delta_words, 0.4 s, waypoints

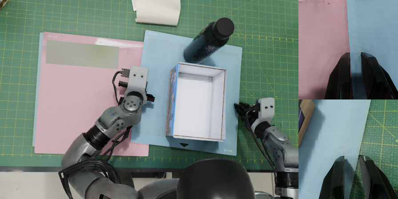R 431 845 99, -28 67 68, 96 25 16, 17. L 110 844 178, 25 68 69, 97 -16 -20, 14. Camera 858, 16 98 13, 99 -16 0

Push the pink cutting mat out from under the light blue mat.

R right 5 down 3 near 12 tipnear 1 open 1 L right 29 down 2 near 8 tipnear 1 cw 4 tipright 3 close 1
